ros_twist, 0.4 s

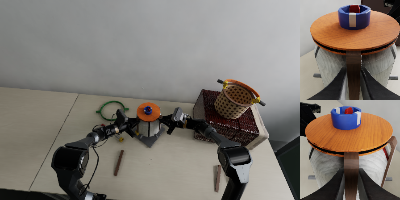R 415 -25 200, 35 88 -32, 93 -37 -1, 15. L 393 122 196, 61 -73 -30, -77 -64 0, 15. Camera -111 36 962, 66 2 -75, 6 -100 3

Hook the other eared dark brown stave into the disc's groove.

right_twist: {linear: {x: 0.009, y: 0.003, z: 0.000}, angular: {x: 0.00, y: 0.03, z: -0.04}}
right_gripper: {position: 0.000}
left_twist: {linear: {x: -0.002, y: -0.002, z: 0.000}, angular: {x: -0.01, y: 0.00, z: -0.02}}
left_gripper: {position: 0.000}
